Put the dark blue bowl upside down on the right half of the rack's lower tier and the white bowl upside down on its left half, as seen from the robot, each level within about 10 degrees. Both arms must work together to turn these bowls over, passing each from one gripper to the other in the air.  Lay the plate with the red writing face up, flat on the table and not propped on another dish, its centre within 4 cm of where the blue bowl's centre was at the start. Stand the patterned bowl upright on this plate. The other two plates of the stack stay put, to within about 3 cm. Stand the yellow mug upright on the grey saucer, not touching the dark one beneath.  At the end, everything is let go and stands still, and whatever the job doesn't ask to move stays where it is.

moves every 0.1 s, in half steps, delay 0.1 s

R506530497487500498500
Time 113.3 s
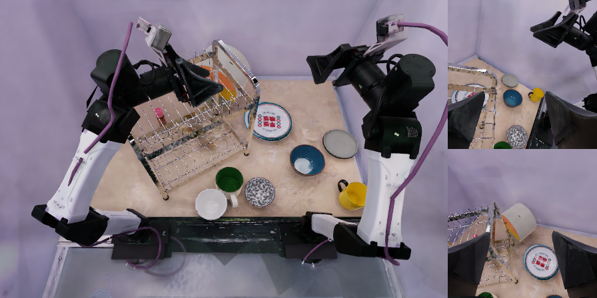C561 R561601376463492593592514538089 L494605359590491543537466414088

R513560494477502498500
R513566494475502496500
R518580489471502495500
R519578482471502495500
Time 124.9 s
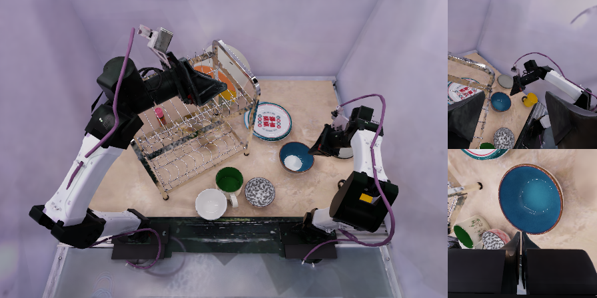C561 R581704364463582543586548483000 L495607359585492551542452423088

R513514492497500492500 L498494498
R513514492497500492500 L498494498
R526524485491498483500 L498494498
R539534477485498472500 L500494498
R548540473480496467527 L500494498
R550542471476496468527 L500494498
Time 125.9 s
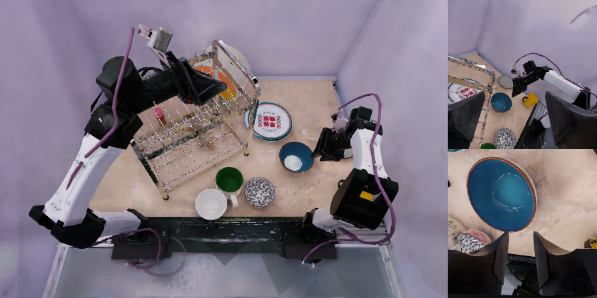C561 R589709361479592534594528482053 L495606359585492551542453422088

R523524490485498486500
R517524491488498490506
R513524492488498492506
R511528492489498494505
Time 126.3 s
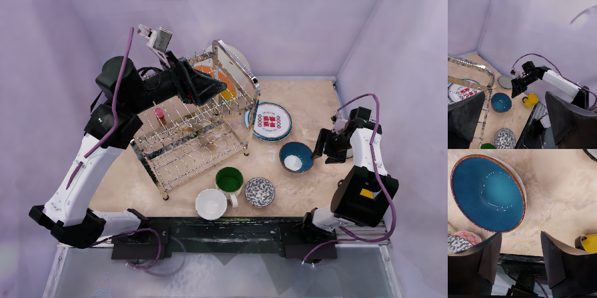C561 R591711360483594531595523482059 L495606359585492551542453422088

R509528494489498494500
R507524495491498495500
R505520495491498495500
R503518495493498497500
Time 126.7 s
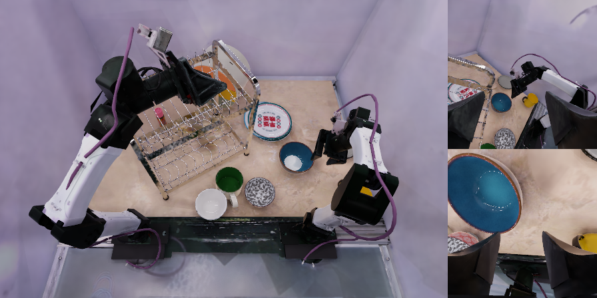C561 R592712360484594529596522481059 L495606359585492551542453422088

R503516495493500497500
R503516495493498497500
R501516496
R500512498
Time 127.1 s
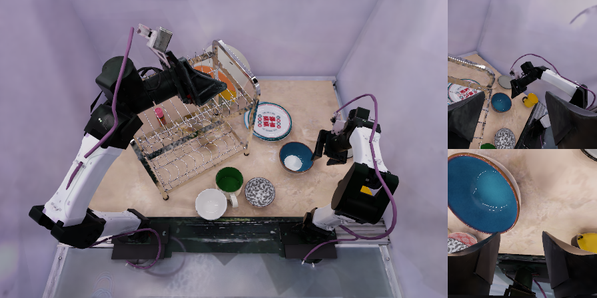C561 R593714359485595527596520481059 L495606359585492551542453422088

R500506498
hold
hold
hold
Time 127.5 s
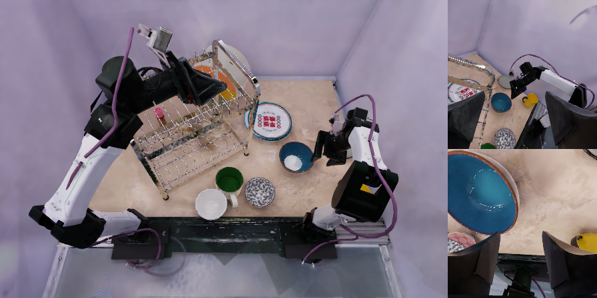C561 R593715359485596525596520481059 L495606359585492551542453422088

R498514514506502501500
R495526531513504502500
R494542534513504504500
R490546534511504504500
R487546533507504505500
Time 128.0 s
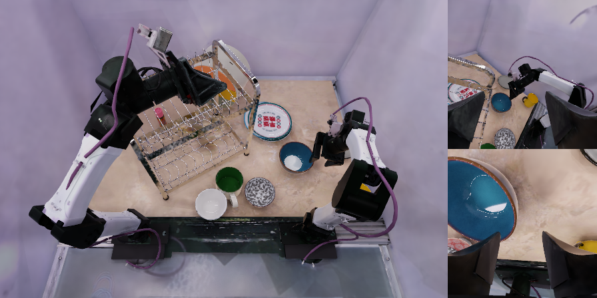C561 R593720361486595528596519482059 L495606359585492551542453422088

R485546533507504505500
R482542523503502506500
R482540511499502506500
R485524509499504506500
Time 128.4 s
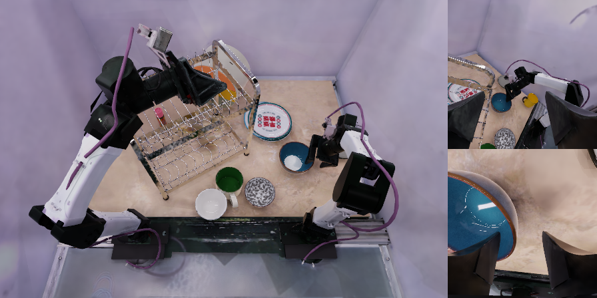C561 R591728363485595527597520483059 L495606359585492551542453422088

R489510508501504506500
R493500509503504506500
R493498507503504506500
R493498505503504506481
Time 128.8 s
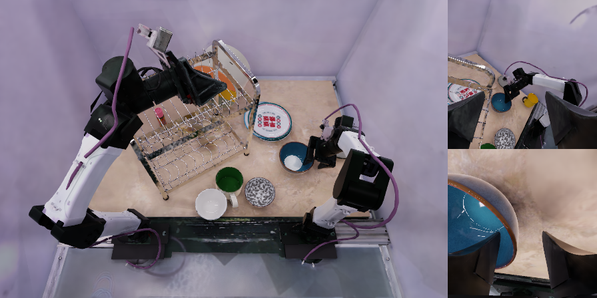C561 R590730363485595526596520483059 L495606359585492551542453422088

R492498503501504506481
R492498503501504506485
R494498501
R496498501
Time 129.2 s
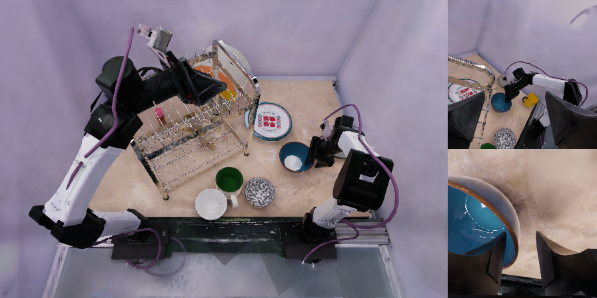C561 R589730364483595527596522482041 L495606359585492551542453422088

hold
hold
R502500500500500500460
R502500500500500498460
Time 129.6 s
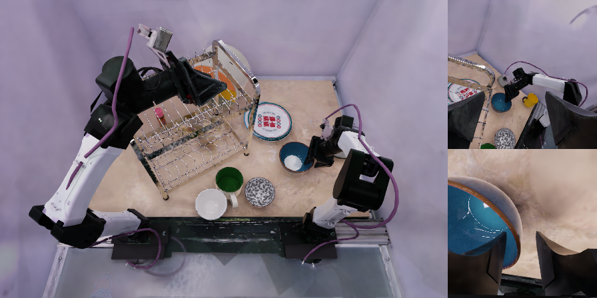C561 R589730364482595527596523481028 L495606359585492551542453422088

R502500500500500498473
R502500500500498498494
R504500499500498498494
R504500499500498498494
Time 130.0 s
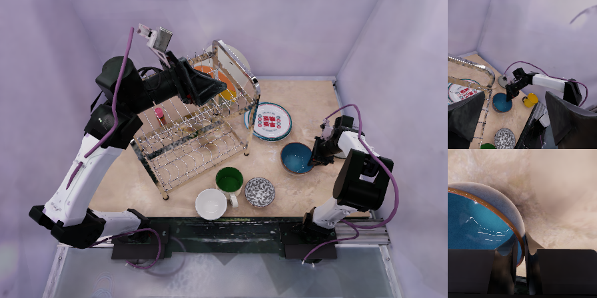C561 R589730364482594528595523481007 L495606359585492551542453422088

R502478500
R502456500
R502428500
R502400502
R502406514508500499494
R500424514512500500494
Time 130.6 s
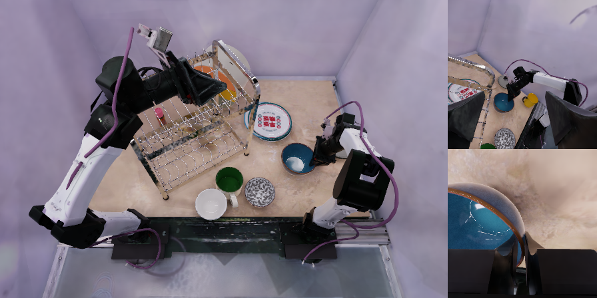C561 R590724363483596523596522480007 L495606359585492551542453422088

R497448507510500500494
R494462503506500501494
R495464509508500501494
R498464513510500500494
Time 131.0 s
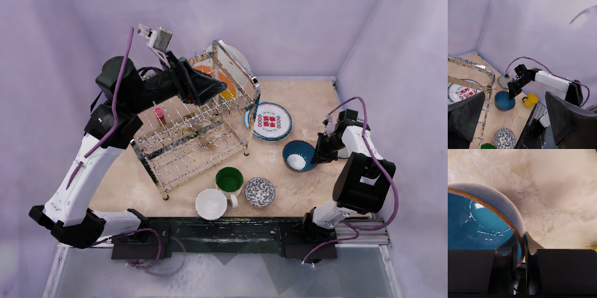C561 R589722362483596523596522480007 L495606359585492551542453422088

R498464514510498500494
R499470516510498500494
R498482513506498501494
R495496505
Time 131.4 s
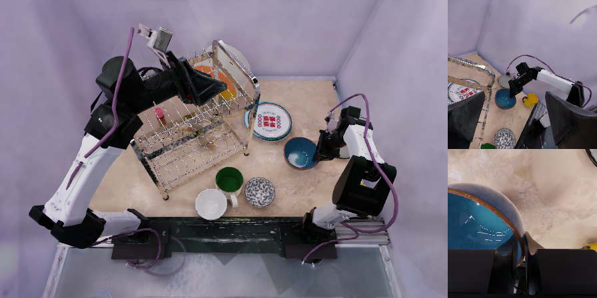C561 R590717364485595528596521481007 L495606359585492551542453422088

R494504499
R494504499
R496504501
R496504501
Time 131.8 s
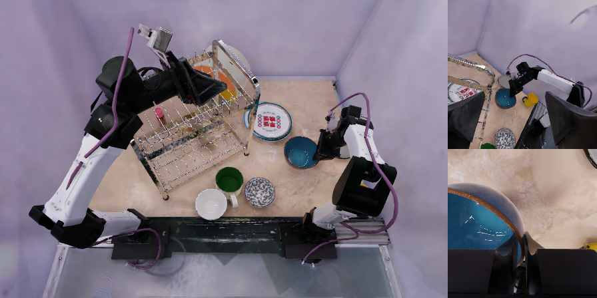C561 R590717364484595527596522481007 L495606359585492551542453422088

R496504501
R498506500
R500506500
R500506500
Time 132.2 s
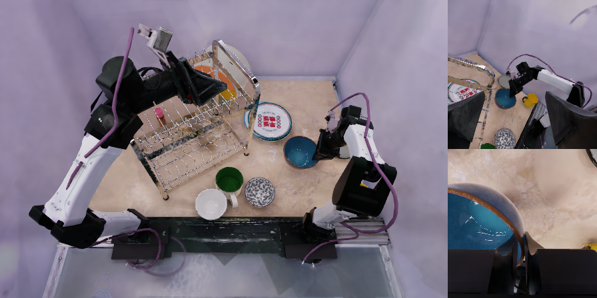C561 R589716364483595527596522481007 L495606359585492551542453422088

R500506500
R473492497504504513494 L498498502495494495500
R446476495508508525494 L497498505490490492500
R440474494509508527494 L497496505488488490500
R425460487512510532494 L494492503488484488500
R417454480512512534494 L494488501487482484500
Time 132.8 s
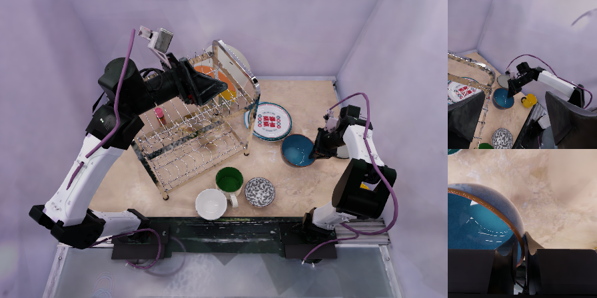C561 R583713365475592532593531482007 L496607360584492554543449426088

R419454476510512535494 L492490501487482484500
R414448474513512538494 L490490502485480482500
R412446475513510540494 L490490502483480483500
R417450476511510539494 L492492499483480483500
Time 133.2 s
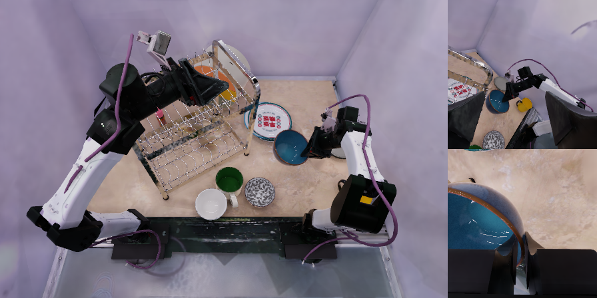C561 R573706362465585540588545482007 L496607358580491559543441432088

R415446478511510541494 L492494499482480481500
R416440482513510542494 L492498499482480481500
R424446485513510540494 L490496502482480481500
R425438487515508542494 L490494502482480481500
